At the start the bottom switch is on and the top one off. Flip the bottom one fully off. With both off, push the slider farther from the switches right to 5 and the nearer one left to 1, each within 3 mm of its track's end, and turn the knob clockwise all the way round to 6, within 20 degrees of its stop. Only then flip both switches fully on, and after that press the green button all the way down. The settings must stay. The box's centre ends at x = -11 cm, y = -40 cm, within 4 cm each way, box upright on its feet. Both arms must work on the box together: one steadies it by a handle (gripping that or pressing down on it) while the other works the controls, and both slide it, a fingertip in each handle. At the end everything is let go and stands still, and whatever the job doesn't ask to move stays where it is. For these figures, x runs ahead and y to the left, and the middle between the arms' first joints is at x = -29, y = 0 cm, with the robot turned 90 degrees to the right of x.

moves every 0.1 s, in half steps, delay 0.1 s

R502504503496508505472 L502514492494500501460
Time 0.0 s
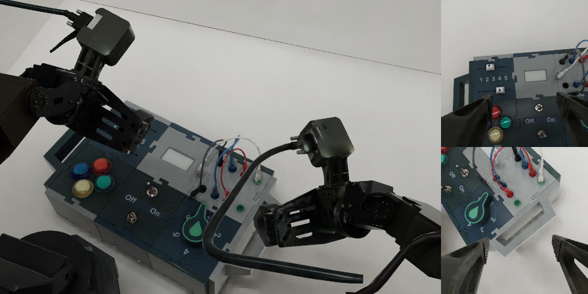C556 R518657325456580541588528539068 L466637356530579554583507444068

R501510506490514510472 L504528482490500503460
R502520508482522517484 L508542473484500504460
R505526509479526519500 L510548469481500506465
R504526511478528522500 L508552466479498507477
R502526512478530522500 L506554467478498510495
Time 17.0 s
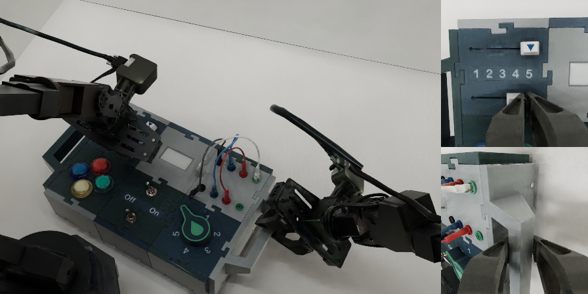C556 R515682334442575533567567466021 L459676368510595530586507450000

R495510496 L467490528506496503500
R496510498 L474488526506496503500
R495510496 L477488524
R497508499 L478490522
R497508499 L479486523
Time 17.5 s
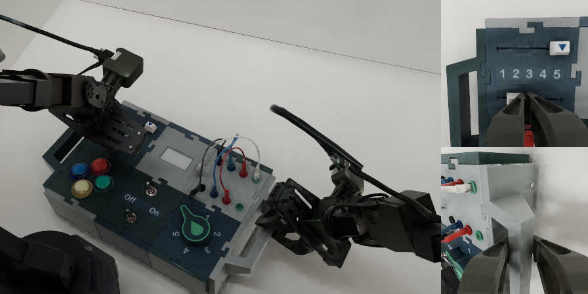C556 R515682334442575533567567466021 L453676371507595530587509451000

R496508498 L481488523505498502500
R496510498 L485490518
R497508499 L487488517
R495508498 L484488516504500502500
R495508498 L485488518
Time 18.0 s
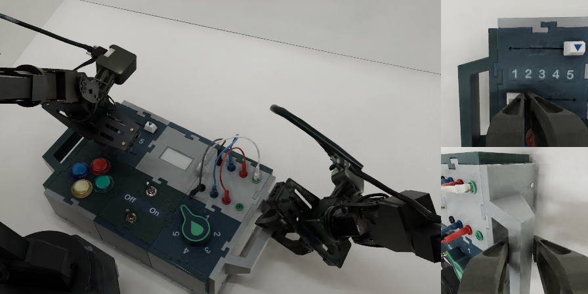C556 R515682334442575533567567466021 L450676373506595530587510451000

R496510498 L490488515
R496508498 L491488517507498501500
R497508499 L492488514505498502500
R495510498 L491488512505498502500
R496510498 L492488514507498501500
R498510497 L492488514505498502500
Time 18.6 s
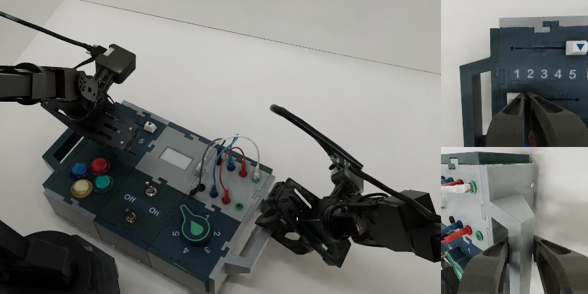C556 R515682335442574533566567466021 L450676373506595530586510450000

R499508498 L492488514505498502500
R498510497 L492488514507498501500
R498510497 L492488514506498499500
R496508498 L494490513
R496510498 L494490513504498500500
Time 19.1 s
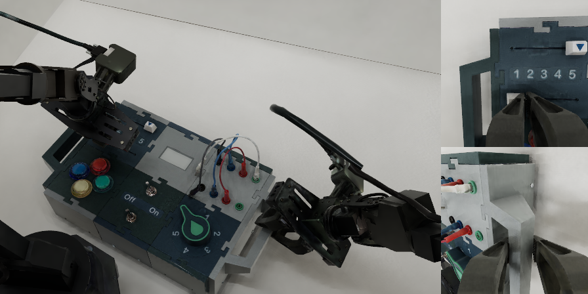C556 R515682335442574533566567466021 L450676373506595530586510450000

R495508496 L492488514507498501500
R496508498 L492488514505498502500
R496508498 L508480493
R497512495 L522468478503496501500
R498510497 L539470455501498497500
R496510498 L551474439498502497500
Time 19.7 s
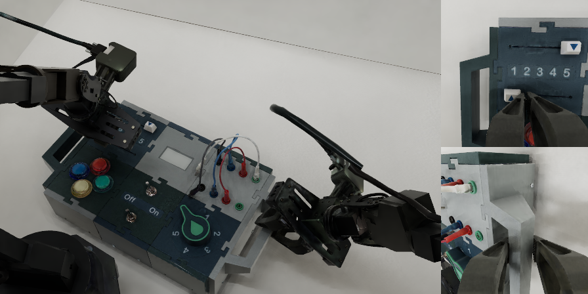C556 R515682335442574533566567466021 L452674371505595530588510453000

R498510497 L544482440497502495500
R498510497 L542492437497504495500
R498508497 L543502434496504493500
R498510497 L538504442496504493500
R496510498 L536510454494502494500
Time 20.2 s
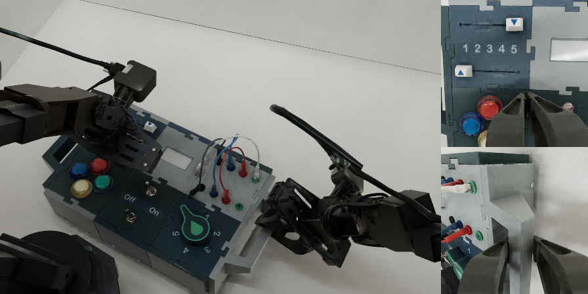C556 R515682335442574533566567466021 L462672358509596527587505452000

R498510497 L536516461494502497500
R496510498 L539512467495502496500
R496510498 L540508473497504495500
R498510497 L525502483
R495508496 L516500491
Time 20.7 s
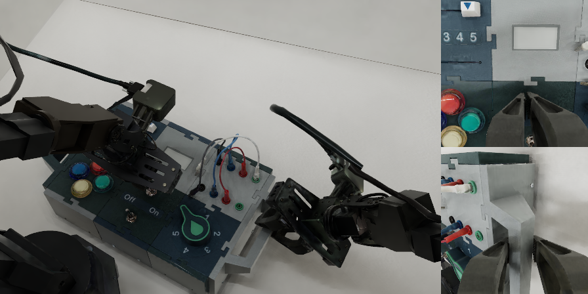C556 R515682335442574533566567466021 L469674351513596524587501451000

R498510497 L485498494501498502500
R496510498 L457496497
R498508497 L443496477500498504500
R495508496 L439498457498496505500
R498510497 L463500447
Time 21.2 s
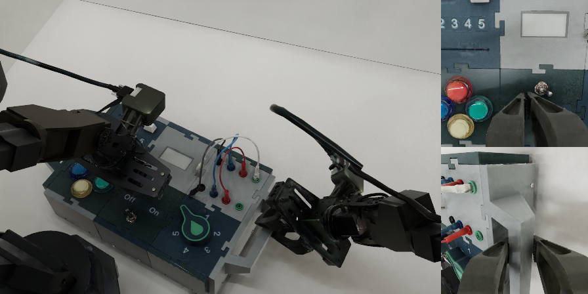C556 R515682335442574533566567466021 L464674348511597523587502451000

R495510496 L481500446498502501500
R495510496 L509502458498502497500
R498510497 L528504468497504495500
R495512496 L526502481
R496510498 L515502489
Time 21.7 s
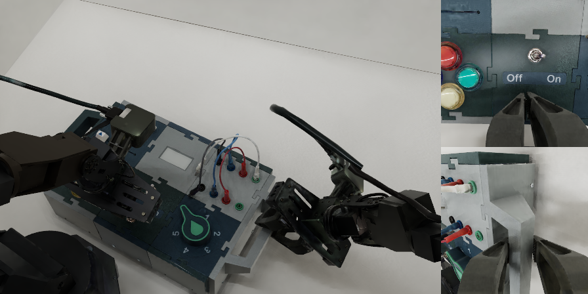C556 R515682335442574533566567466021 L463674339512597522587500451000

R495508496 L485496511511500496500
R497510495 L461492529524498493500
R496508498 L447486548533496488500
R495510496 L444486555532496487500
R498510497 L459488542524492489500
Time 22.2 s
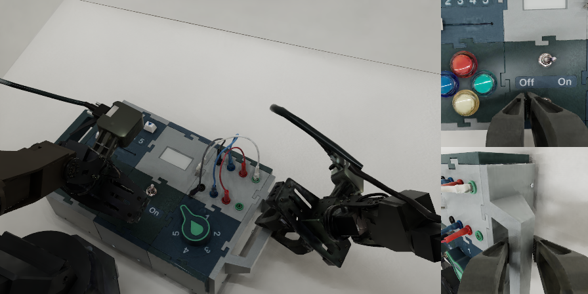C556 R515682335442574533566567466021 L458672344517593533585503448000

R496508498 L470498540522490485500
R498512497 L482508540523498484500
R498510497 L482508533517492486500
R495508496 L485510527500488488500
R496508498 L496508525489494493500
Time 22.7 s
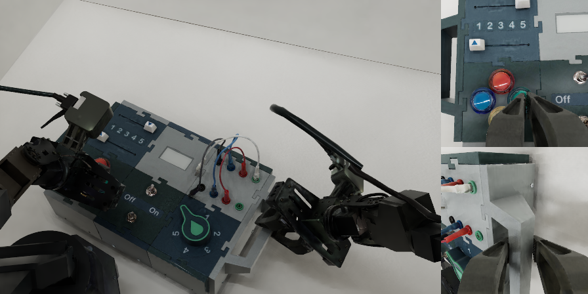C556 R515682335442574533566567466021 L452673352524585547586504449000

R497510495 L497504523489496497500
R498510497 L497502515493500499500
R495508496 L498506505494502501500
R495508496 L501508497494504501500
R498512497 L502506495
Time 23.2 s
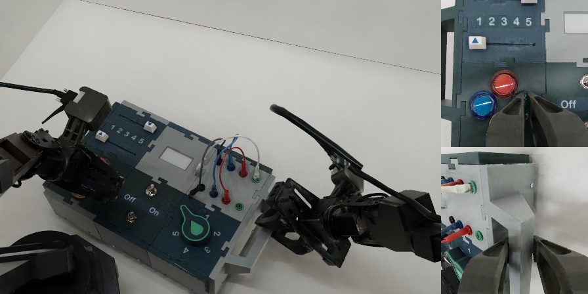C556 R515682335442574533566567466021 L451675353524588540587499450000

R497512495 L501504493498504501500
R498510497 L502508487496504500500
R496508498 L505510484494506501500
R498510497 L504508486496504500500
R498510497 L503508489
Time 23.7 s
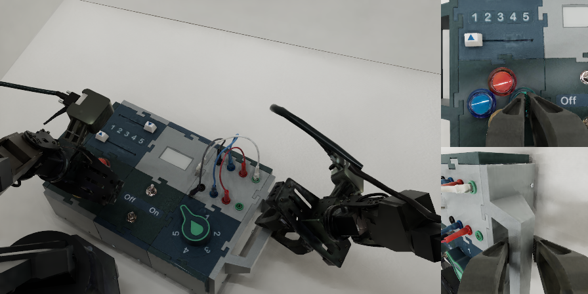C556 R515682335442574533566567466021 L451676353524589538586499448000

R495510496 L503508489
R496508498 L502506492
R495510496 L502506492
R495510496 L502506492
R496508498 L504506491
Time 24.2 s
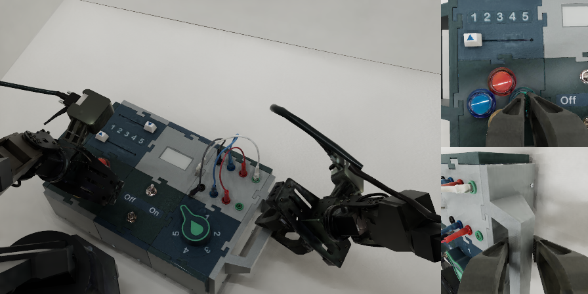C556 R515682335442574533566567466021 L451676352525589538585499448000

R497510499 L504506491
R498510497 L502506492
R498508497 L502506492
R495508496 L503508489
R496510498 L504506491
R497512495 L503506489
R497510495 L502506492
R498510497 L502504495
R498510497 L502506492
R498510497 L502506492
R496508498 L502508492
R497508499 L504506491
R498510497 L503506489
R495508496 L502506492
R498508497 L502506492
R498510497 L502506492
R495510496 L502506492
R497512495 L502506492
R496508498 L500482500498500501514
R496510498 L499460510499498503511
R497514495 L476456534498498508525
R497510495 L453466552494500510517
R498508497 L438476561492498509510
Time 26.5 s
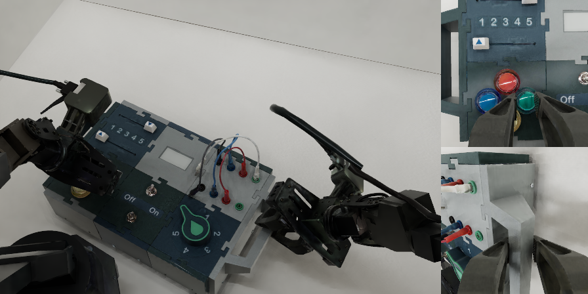C556 R515682335442574533566567466021 L450672355522591536586499449022

R496510498 L454484545494496506500
R496510498 L458492544494498506500
R498512497 L456494552494498506500
R495510496 L448496559492496507500
R496506500 L458494547496496505500
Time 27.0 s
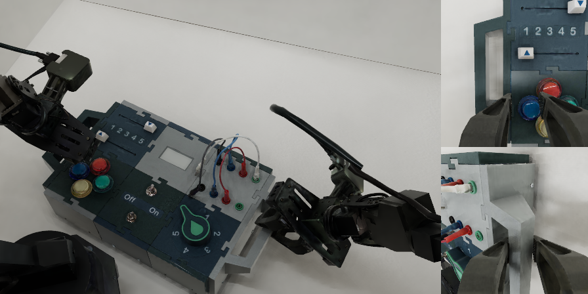C556 R515682335442574533566567466021 L439671364517594529587500451028

R496508498 L467498539498498504500
R495508496 L471500535498498504500
R496508498 L473500534498498504500
R498510497 L477498529498498504500
R497512495 L480496525
